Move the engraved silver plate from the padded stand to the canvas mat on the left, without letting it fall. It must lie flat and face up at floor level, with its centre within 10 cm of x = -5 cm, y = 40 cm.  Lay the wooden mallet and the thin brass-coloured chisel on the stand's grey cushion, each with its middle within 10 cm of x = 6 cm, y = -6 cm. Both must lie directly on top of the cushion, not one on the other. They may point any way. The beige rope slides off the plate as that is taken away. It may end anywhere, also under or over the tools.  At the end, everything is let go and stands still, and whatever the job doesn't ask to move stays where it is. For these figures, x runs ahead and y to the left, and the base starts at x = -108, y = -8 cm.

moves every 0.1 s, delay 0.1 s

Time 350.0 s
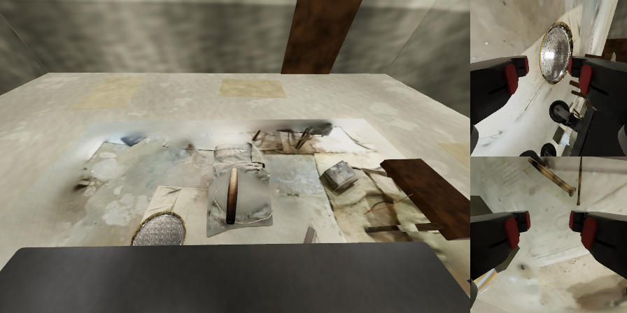C548 R630743264505600495547502588106e606628204 L363723265541565564537424554106e347613242 E500548

R500503504500504499500
R499503504500504499500
R500502502e506501502
R499502502500501500500e507500501
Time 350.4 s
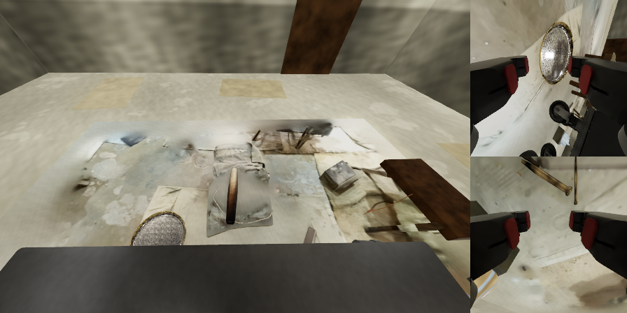C548 R629744265506600494551502586106e606629206 L363723265541565564537424554106e347613242 E500548

R498503504500502500500
R498503502
R499503501
R499503500
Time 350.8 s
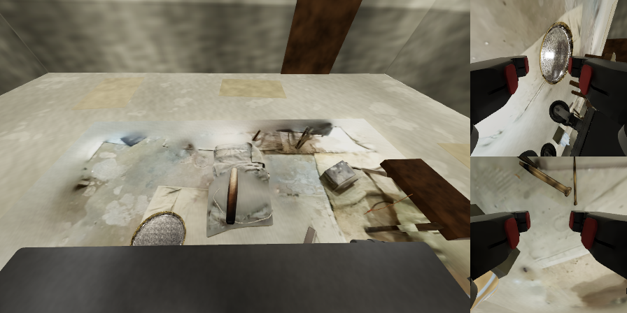C548 R629745265506600494553502585106e606629207 L363723265541565564537424554106e347613242 E500548

hold
hold
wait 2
R500494501500496500500
R501488501501492501500
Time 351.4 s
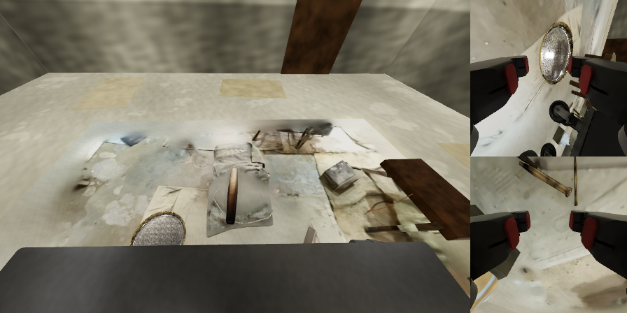C548 R628745266506600494552502586106e607629206 L363723265541565564537424554106e347613242 E500548

R501486501501490501500
R501488499501491501500
R499489502501487501500
R499489504501483501500
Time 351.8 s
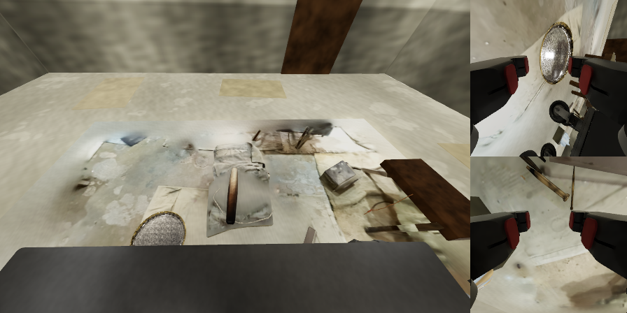C548 R628739267505600497537501593106e610628204 L363723265541565564537424554106e347613242 E500548

R498493506502482502500
R498497507502482502500
R497499507502481501500
R497500509502481501500e508498499
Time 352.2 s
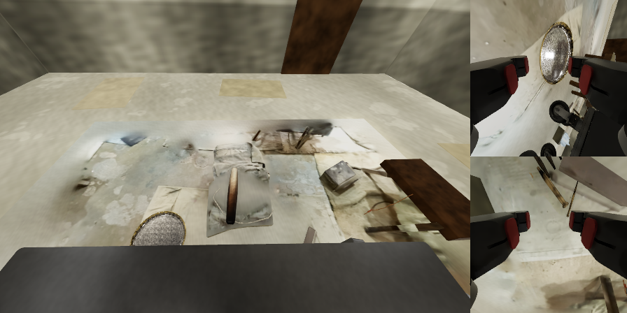C548 R627737270503600501510499599106e616626202 L363723265541565564537424554106e347613242 E500548

R497501509502482502500e507499501
R496501510502482502500
R497501510502482502500
R496501510502481502500
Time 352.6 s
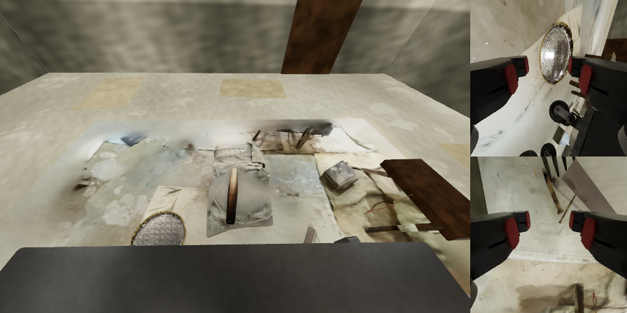C548 R625737274499600504483496598106e621624202 L363723265541565564537424554106e347613242 E500548

R496500510502481501500
R497500509502481501500
R497501509502482502500e510499505
R497501509502482502500e509500506
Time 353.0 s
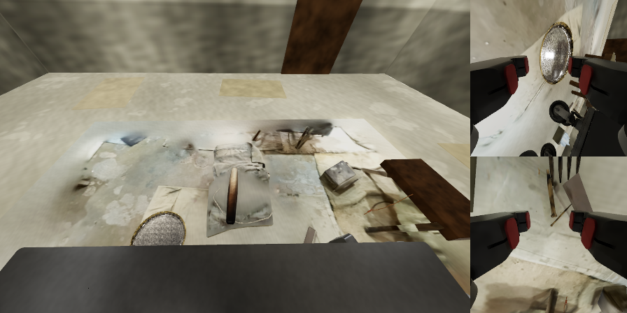C548 R624737277496600506456493589106e628623203 L363723265541565564537424554106e347613242 E500548

R497501510502482502500
R497501510502482501500
R498500506501490501500
R498500505501490501500
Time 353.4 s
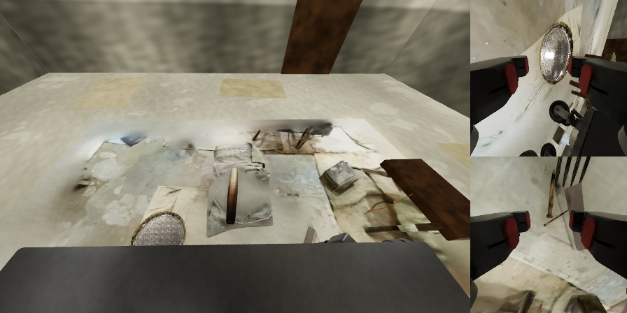C548 R622738281492599507436489576106e632622205 L363723265541565564537424554106e347613242 E500548

R498501506501486501500
R499501506501489501500
R498501506501489501500
R498501506502486501500e506500506
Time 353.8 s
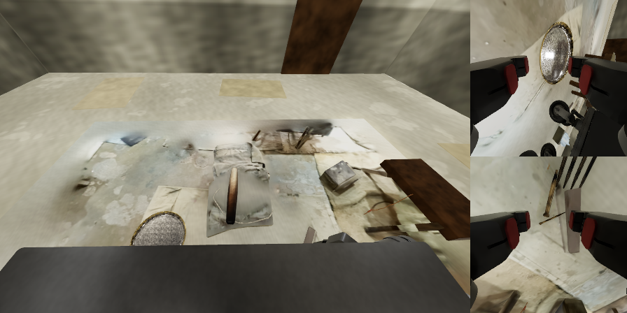C548 R622738283489599507424487564106e636621208 L363723265541565564537424554106e347613242 E500548

R498501505502489501500e503500504
R498503504501491501500
R499504503500491501500
R499503503501492501500
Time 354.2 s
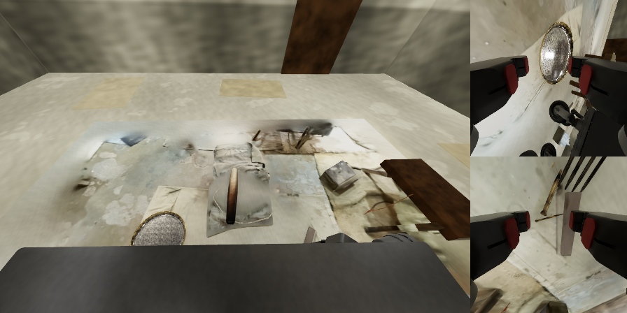C548 R621739285486599506416485551106e638621210 L363723265541565564537424554106e347613242 E500548

R499503503501493500500
R499503502501494500500
R500504501500495501500
R500505500500496501500
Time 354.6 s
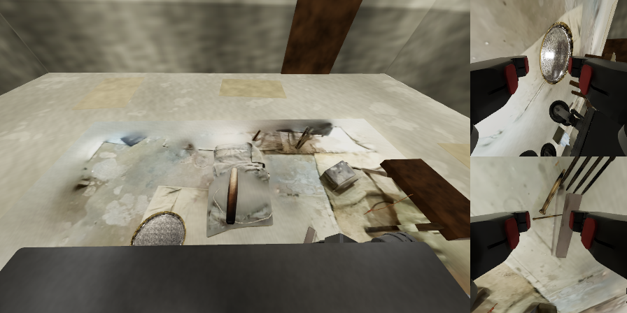C548 R621740286485599506411484543106e640620211 L363723265541565564537424554106e347613242 E500548

R500504500501496500500
R500504500501496500500
R500505500500496500500
R500505500500496500500
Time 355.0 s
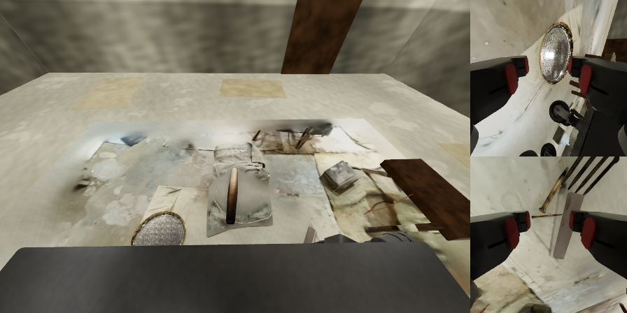C548 R621742285484599506409483538106e641620212 L363723265541565564537424554106e347613242 E500548

R500505500500496501500
R500503501500497501500
hold
hold
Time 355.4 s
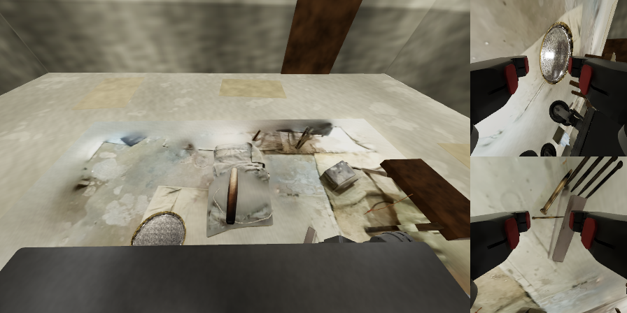C548 R621743286483598505408483534106e642620213 L363723265541565564537424554106e347613242 E500548

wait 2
R500501499
R499503499500500499500
R499503499
R499503499
R499503500
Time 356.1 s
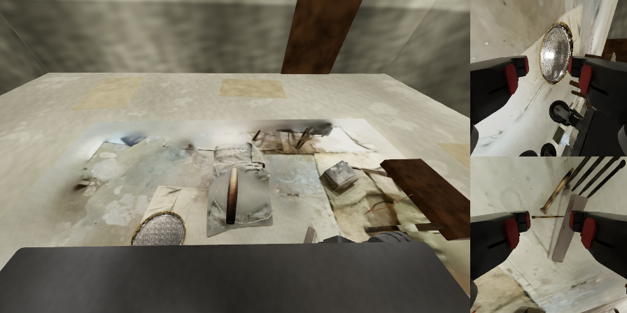C548 R621744286484599506407483533106e642620213 L363723265541565564537424554106e347613242 E500548

R499502500
R499502500
R499502500
R499501500500500500494
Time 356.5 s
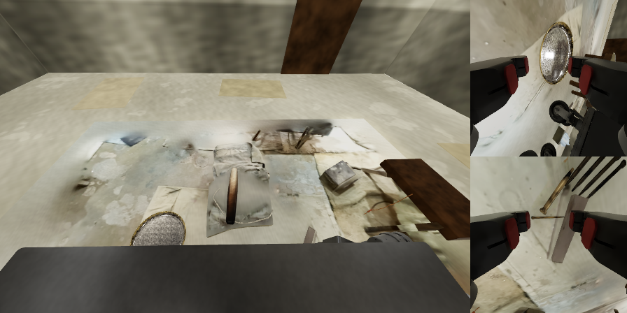C548 R621745286484599506407483533106e641620213 L363723266541565564537424554106e347613242 E500548

R499501500500500500493
R499501500
hold
hold
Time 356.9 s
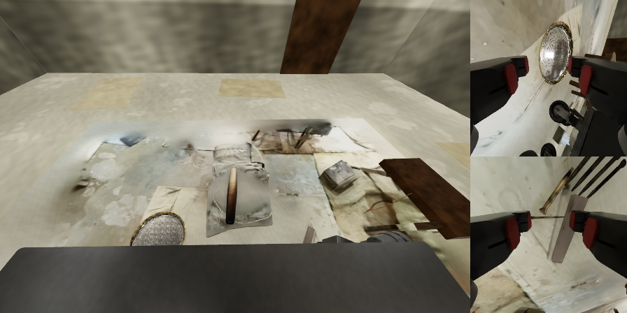C548 R620745287484599506407483533098e641621214 L363723265541565564537424554106e347613242 E500548

hold
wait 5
R499501499
R499501500500501501500
R499501500500501500495
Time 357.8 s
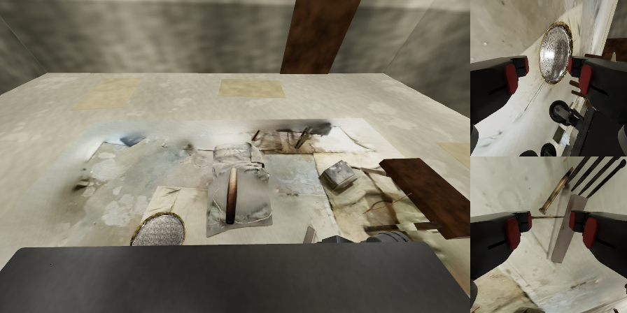C548 R620745287484599506407483533099e641621214 L363723265541565564537424554106e347613242 E500548

R499500500500500499495
R500499500499500498506
R500499499499500497500
R499499499499500496500
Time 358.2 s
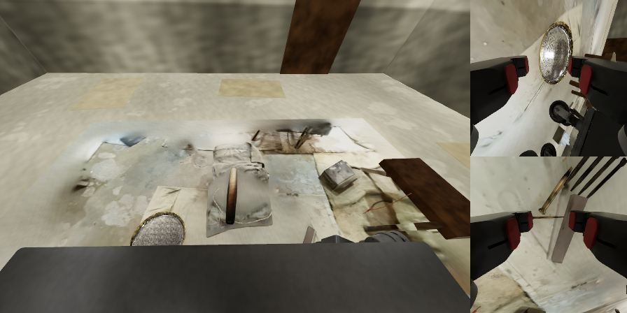C548 R620744287487599505407486533093e640621214 L363723265541565564537424554106e347613242 E500548

R499499500498501496500
R500499500498501497500
R499499500499500497500
hold
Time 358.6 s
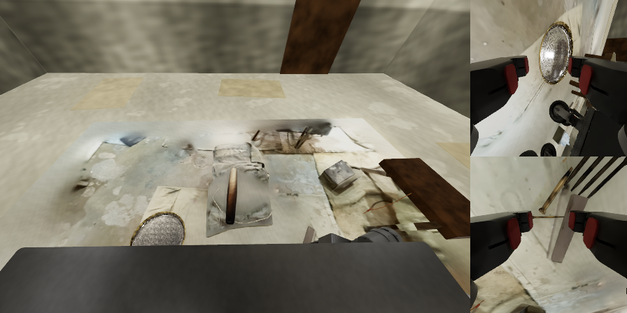C548 R619744287492600504406491534091e638623216 L363723265541565564537424554106e347613242 E500548

hold
hold
hold
R500500499499502499500
R499499498499504498500
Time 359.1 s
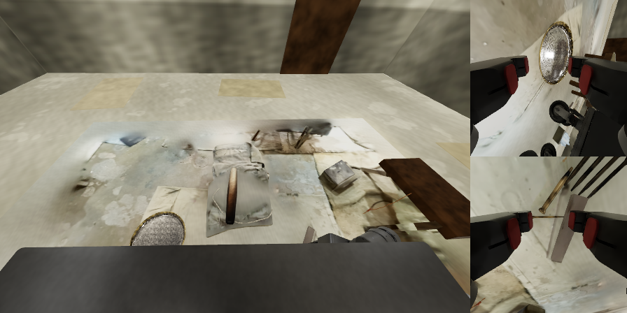C548 R619744287493600503406492534092e637624217 L363723265541565564537424554106e347613242 E500548

R499499498499505497500
R499500497499505497500
R499500498499503499500
hold
